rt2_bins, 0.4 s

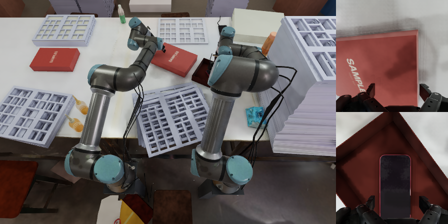R 712 -309 53, -1 0 -100, -40 92 0, 87. L 922 90 54, 16 -51 -85, 60 73 -33, 87. Camera -171 19 984, 51 1 -86, 1 -100 -1

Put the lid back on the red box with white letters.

0 128 129 128 128 128 128 0 128 128 128 128 128 128 0
